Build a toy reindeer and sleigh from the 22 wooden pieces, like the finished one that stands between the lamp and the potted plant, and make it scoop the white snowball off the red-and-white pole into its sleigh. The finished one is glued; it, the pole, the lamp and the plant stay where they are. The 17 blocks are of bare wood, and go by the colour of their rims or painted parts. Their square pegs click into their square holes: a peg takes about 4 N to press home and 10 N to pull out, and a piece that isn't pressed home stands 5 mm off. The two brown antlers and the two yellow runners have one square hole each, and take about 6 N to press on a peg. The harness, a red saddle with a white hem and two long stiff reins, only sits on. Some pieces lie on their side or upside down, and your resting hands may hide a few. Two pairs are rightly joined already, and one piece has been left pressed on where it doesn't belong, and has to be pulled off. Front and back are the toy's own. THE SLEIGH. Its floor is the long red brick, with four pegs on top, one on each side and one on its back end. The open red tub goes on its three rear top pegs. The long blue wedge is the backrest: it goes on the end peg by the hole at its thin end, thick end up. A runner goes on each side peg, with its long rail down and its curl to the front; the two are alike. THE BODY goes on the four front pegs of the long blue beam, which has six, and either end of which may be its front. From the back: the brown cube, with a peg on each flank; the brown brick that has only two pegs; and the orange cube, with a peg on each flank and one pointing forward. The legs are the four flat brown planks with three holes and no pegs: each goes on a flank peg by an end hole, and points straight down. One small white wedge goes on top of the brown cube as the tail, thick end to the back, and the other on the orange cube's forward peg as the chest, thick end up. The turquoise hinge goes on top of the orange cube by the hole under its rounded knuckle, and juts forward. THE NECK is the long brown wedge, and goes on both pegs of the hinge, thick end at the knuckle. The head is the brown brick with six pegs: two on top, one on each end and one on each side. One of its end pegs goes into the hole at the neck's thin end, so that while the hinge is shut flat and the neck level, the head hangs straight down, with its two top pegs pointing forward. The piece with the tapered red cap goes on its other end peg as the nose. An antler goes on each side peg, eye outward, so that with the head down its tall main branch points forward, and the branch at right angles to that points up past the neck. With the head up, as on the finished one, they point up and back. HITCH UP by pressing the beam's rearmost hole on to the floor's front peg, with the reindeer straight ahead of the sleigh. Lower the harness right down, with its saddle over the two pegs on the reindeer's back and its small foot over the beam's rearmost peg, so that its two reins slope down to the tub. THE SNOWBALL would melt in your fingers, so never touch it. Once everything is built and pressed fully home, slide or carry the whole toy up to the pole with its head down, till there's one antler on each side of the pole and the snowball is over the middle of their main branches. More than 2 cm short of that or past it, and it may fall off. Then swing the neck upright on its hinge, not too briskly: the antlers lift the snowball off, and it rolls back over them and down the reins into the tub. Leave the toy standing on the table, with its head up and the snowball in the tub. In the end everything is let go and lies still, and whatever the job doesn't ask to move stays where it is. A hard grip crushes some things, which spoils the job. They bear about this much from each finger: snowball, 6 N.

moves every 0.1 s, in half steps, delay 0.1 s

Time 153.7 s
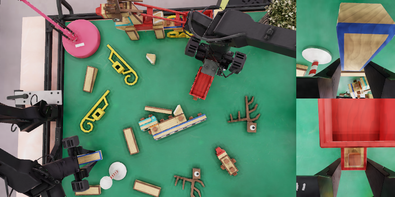C583 R529692283500599485408506540031 L432691206547587513477498597031

R434414474554538515490 L497424521485456484490
R436408466548540528490 L514446529478440477490
R438406461544540535490 L521462533475436474490
R446404455536540544490 L522470535475436471490
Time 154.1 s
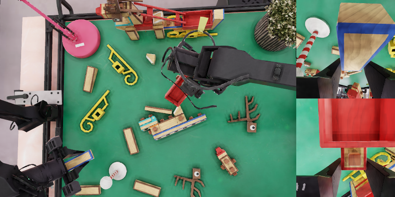C583 R516675277489597522422478559031 L430677210552583520449512585031

R450404448532536551490 L522470535473438470490
R458412442523534557490 L521472536473440467490
R467420439518534557490 L520472535472440466490
R477450446510528553490 L520472535470440464490
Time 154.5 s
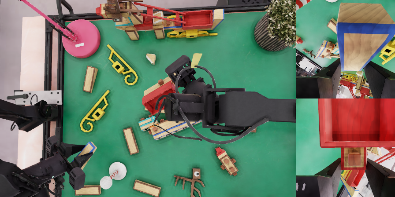C583 R506658266466582546453443567031 L433673216558576529424538553031

R484474450506522549490 L518472536469442463490
R495512470504514531490 L517472535469444460490
R501536482501508517490 L517472535469446457490
R504528496500504506490 L520474535469448457490
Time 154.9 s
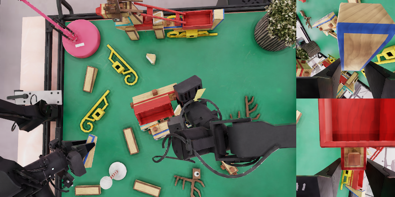C583 R504655257452568555480430569031 L437668222563567539425565510031

R501508499 L522474532467450456490
L525476532466450455490
L528476532466452455490
L537478531464454453490
